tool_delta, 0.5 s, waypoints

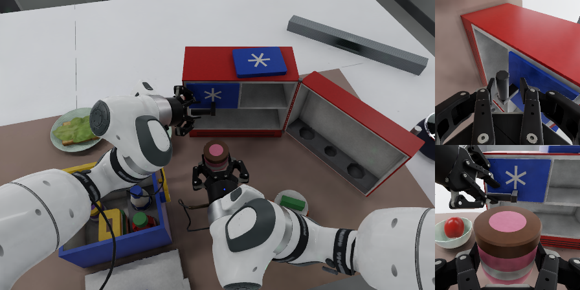R -2 646 391, -15 25 96, 99 0 15, 65. L -60 637 548, 49 63 60, 0 -69 72, 41. Camera 834, 0 83 55, 100 0 0

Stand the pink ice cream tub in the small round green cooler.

R500499501500500500459 L495488448509499506499
